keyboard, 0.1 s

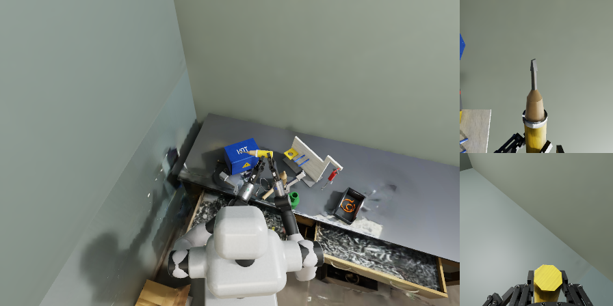R 176 998 660, -30 -66 69, 22 65 72, 35. L 140 1003 621, 49 -9 86, -11 -99 -4, 57. Camera 1340, -2 83 56, 100 2 0

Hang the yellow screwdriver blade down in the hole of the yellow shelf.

R> w1 x35
